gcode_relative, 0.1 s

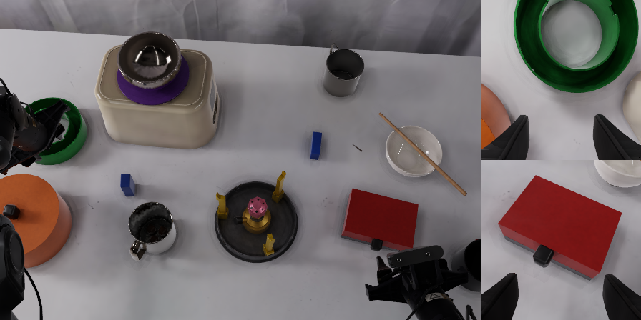R 251 -262 100, 71 11 -70, 24 -97 9, 65. L 427 411 121, 27 7 -96, 77 -61 18, 48. Camera 5 6 981, 43 3 -90, 7 -100 0

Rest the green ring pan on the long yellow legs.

T1 G91 G1 X1.4 Y-14.0 Z1.5 A-0.5 B1.3 C-1.1 S75.9
T2 G91 G1 X6.1 Y12.4 Z-5.4 A2.4 B0.5 C0.3 S47.9
